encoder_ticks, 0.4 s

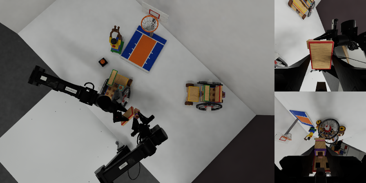R joints -10 64 64 -72 -57 77, 230 -192 216, 28 80 -52, -90 2 -44, 31. L joints -66 92 80 -17 7 -53, 189 -154 246, 24 -84 -49, -39 -54 75, 63. Camera 244 -179 1233, 8 7 -99, 71 -70 0
1934,2775,2776,1232,1396,2922,31,1301,3096,2963,1854,2124,1444,63

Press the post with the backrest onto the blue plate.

1934,2775,2776,1232,1396,2922,0,1338,3127,3018,1823,2161,1456,22
